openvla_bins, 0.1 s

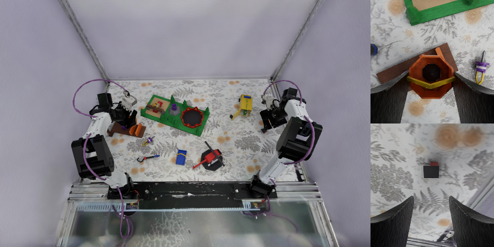R 463 19 1003, -8 29 95, 94 -30 16, 56. L -298 -19 1004, 40 -8 91, 80 52 -30, 63. Camera 965, -2 -51 -86

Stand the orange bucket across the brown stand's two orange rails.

128 128 128 128 128 128 157 128 130 129 128 128 128 63
